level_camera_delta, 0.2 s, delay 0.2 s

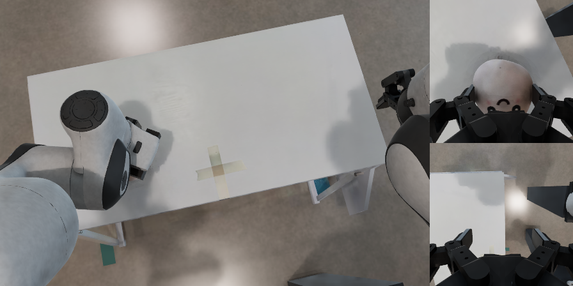R 281 682 198, -2 100 1, 20 2 -98, 85. L -192 935 212, -1 100 0, -35 0 -94, 74. Camera 1002, 0 97 26, 100 0 0

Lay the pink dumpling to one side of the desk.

L499516501500505500460
